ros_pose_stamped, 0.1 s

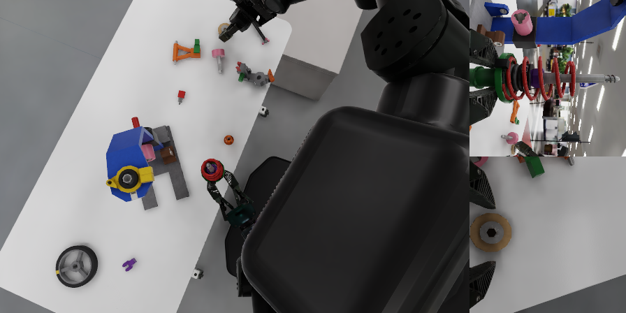R 430 -561 15, 51 -7 -86, -12 -99 1, 70. L 254 -56 111, 82 -57 1, -57 -82 2, 26. Camera 161 16 958, 7 -16 -98, -93 -38 0
right_pose: {position: {x: 0.4296, y: -0.5609, z: 0.0150}, orientation: {x: 0.962, y: -0.056, z: 0.266, w: 0.022}}
right_gripper: {position: 0.0696}
left_pose: {position: {x: 0.2538, y: -0.0555, z: 0.1114}, orientation: {x: 0.672, y: -0.203, z: 0.677, w: 0.220}}
left_gripper: {position: 0.0257}

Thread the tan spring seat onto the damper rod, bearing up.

right_pose: {position: {x: 0.4310, y: -0.5588, z: 0.0108}, orientation: {x: 0.963, y: -0.055, z: 0.264, w: 0.021}}
right_gripper: {position: 0.0703}
left_pose: {position: {x: 0.2538, y: -0.0553, z: 0.1113}, orientation: {x: 0.672, y: -0.204, z: 0.677, w: 0.220}}
left_gripper: {position: 0.0000}
